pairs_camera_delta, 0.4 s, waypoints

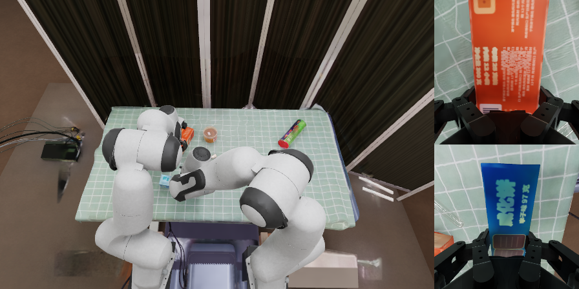R -164 189 1151, -33 47 82, -13 84 -53, 46. L -232 15 1328, -3 52 86, 92 35 -18, 85. Camera 1181, 2 -52 -85

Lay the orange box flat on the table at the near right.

R: position x=-38 y=+35 z=-11 rotation rx=+1.0 ry=+0.5 rz=+1.0 grip=-40 | L: position x=+0 y=+2 z=-1 rotation rx=-0.4 ry=+0.1 rz=-0.1 grip=+1
